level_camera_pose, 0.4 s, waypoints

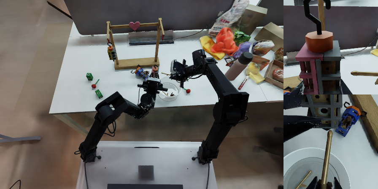R 168 711 514, -70 68 22, 20 -11 97, 18. L 66 703 512, 19 -17 97, 98 -1 -19, 38. Camera 865, -1 87 48, 100 1 0
R542678379430568522520489597018 L516676378519483597598499481038

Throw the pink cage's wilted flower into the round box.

R542677377429567521518489598000 L517676378520483597598500480000
